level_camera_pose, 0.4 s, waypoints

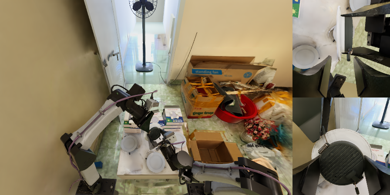R 44 602 304, -49 -17 86, 87 3 50, 75. L -3 559 315, 61 79 -5, 45 -39 -80, 43. Camera 837, 0 72 69, 100 0 0
R511650326451483586587503550075 L499640329561579495545461420043

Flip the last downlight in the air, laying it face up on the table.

R511650326451483586587503550061 L500644330558581491546459421037
